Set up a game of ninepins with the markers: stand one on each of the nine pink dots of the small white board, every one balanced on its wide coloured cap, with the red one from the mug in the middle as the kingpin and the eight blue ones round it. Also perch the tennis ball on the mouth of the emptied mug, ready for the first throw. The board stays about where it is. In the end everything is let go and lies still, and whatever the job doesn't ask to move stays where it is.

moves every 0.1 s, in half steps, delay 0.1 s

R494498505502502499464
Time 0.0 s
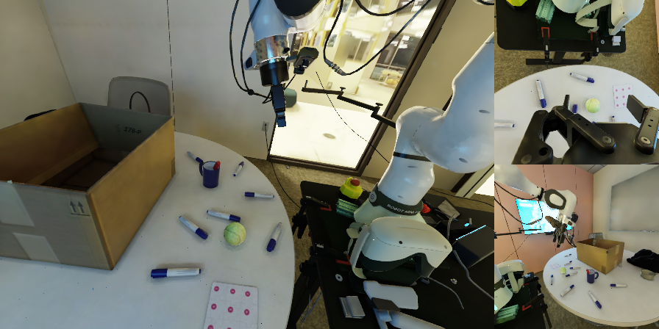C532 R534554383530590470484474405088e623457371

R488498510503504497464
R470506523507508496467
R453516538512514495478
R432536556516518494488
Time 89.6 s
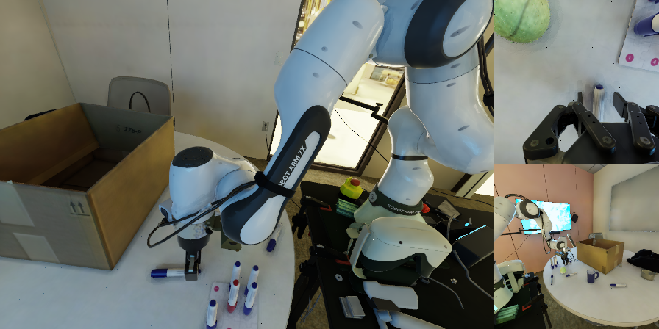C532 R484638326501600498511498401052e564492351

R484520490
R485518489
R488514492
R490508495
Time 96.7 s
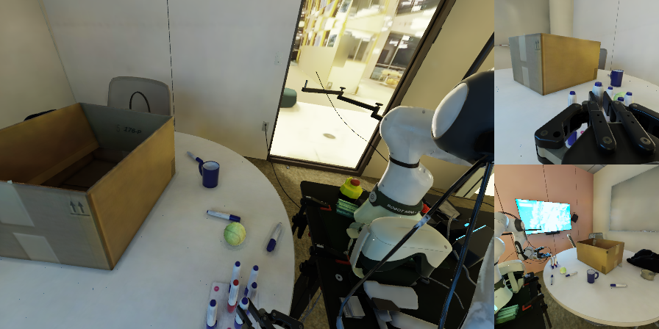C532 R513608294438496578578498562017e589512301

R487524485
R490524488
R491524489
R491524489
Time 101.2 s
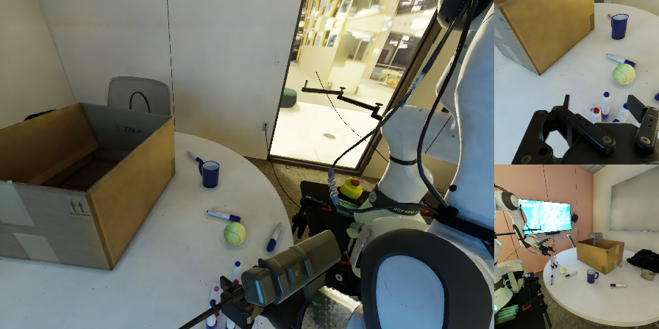C532 R510600309447555564583518553088e592475332

R521504632441516472500
R520512633440516467500
R517518633439518466500
R514520620442518466500
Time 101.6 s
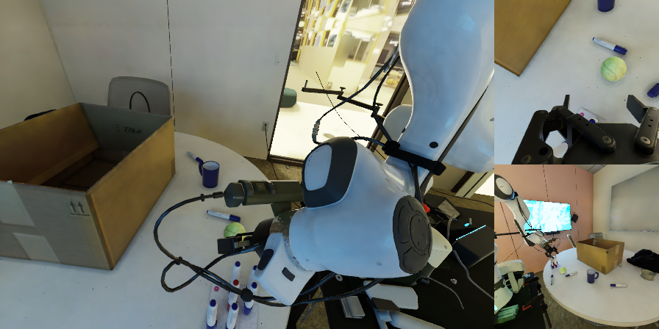C532 R509604328462579548590520538088e596466348

R511522607444516469500
R510518582452514472500
R510516560458510476500
R508514540466508479500
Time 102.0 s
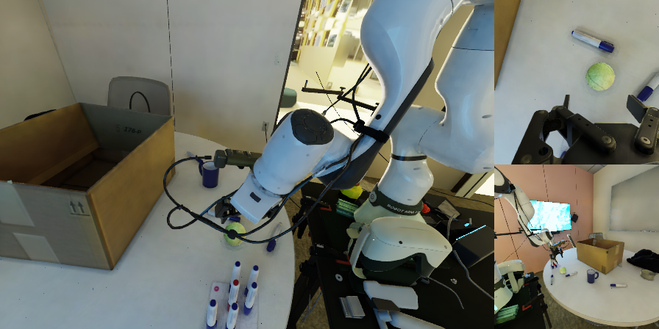C532 R509609345481594526597514522088e596464359

R508514528470506481500
R507514518473504481500
R506516513474502483500
R504518510478502484500
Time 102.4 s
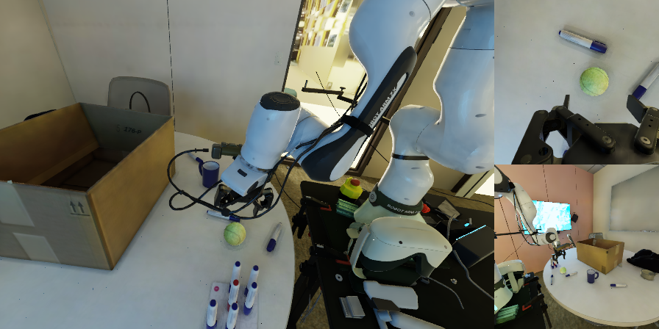C532 R509611352491599513599507513088e594464362

R499518508481500487500
R500516503484500487500
R499516498487498488500
R500512494491498489500
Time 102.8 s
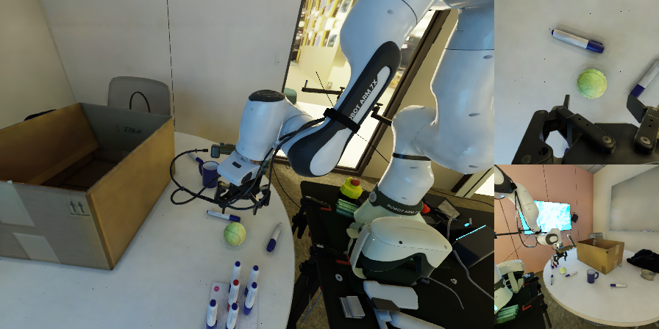C532 R509613355496600505599504510088e592465365

R502510493492496491500
R502506490493496492500
R504502489495494494500
R504500489496494493500
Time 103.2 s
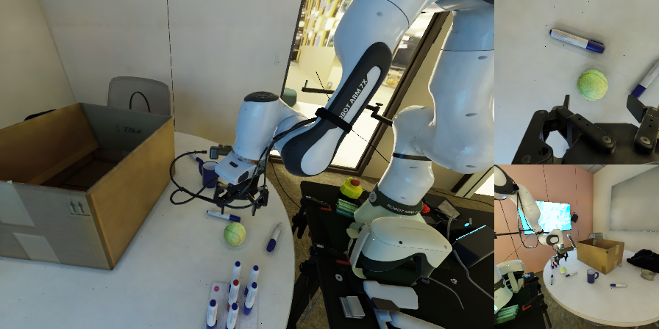C532 R509615355498600502600502508088e590466365

R504500489498494494500
R505500490498494494500
R503500492496496495500
R502500496
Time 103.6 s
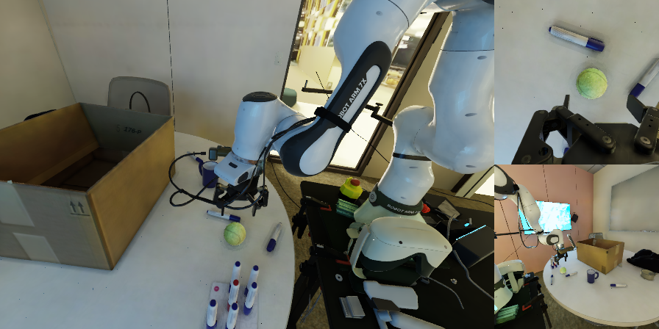C532 R509615354499600501600501510088e590466365

hold
hold
hold
hold
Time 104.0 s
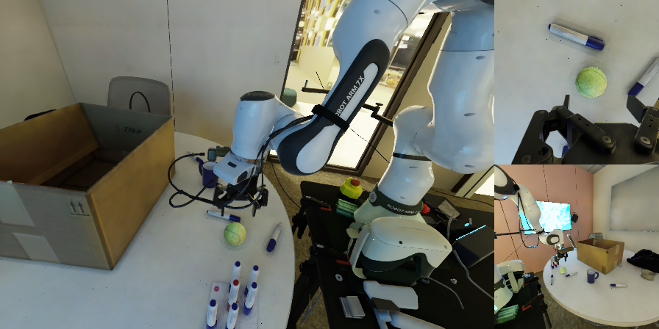C532 R509615354500600500599500511088e590467366

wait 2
R500514500
R500530500
R500562500
R496590501
R491602502
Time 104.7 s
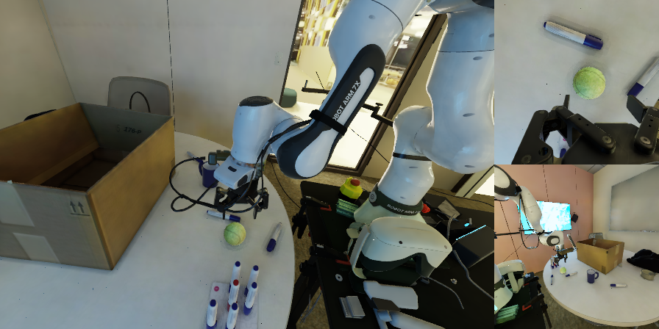C532 R511619354502600499599498511088e587468366

R488608505
R487584506504500505500
R484560506505500506500
R483534502505500506500
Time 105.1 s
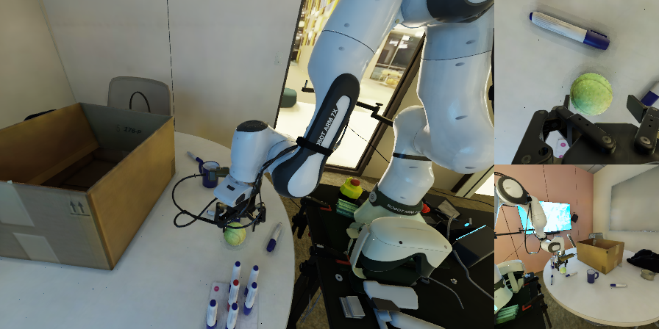C532 R511633354503600498599497511088e577475366

R484518500504500507500
R486508502504500507500
R489502502504502507500
R490502504505500506460
